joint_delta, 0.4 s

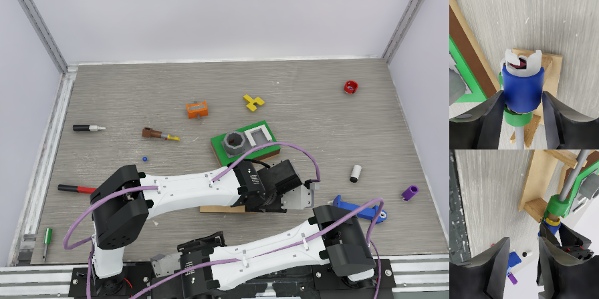R joints 99 113 92 -74 40 -2, 57 30 134, 64 5 -77, 75 20 63, 32. L joints -71 109 84 -41 -15 29, 194 -72 97, 37 -29 -88, -91 6 -40, 41. Camera -182 16 959, 51 -1 -86, -3 -100 -1

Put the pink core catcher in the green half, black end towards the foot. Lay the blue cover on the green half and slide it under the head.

R500500500500500500499 L503495498494493500489
